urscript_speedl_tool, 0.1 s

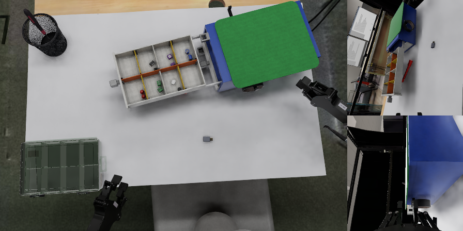R 322 715 204, -77 1 63, 1 100 0, 19. L -121 685 -38, 32 37 87, 22 86 -45, 31. Camera 816, 0 98 17, 100 0 0

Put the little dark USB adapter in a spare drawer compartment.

speedl(in_tool([0.000, 0.000, 0.000, 0.00, 0.00, 0.00]), a=5) # right
rq_move(181) # right
speedl(in_tool([0.132, -0.036, 0.146, -0.74, 0.47, -0.49]), a=5) # left
rq_move(144) # left
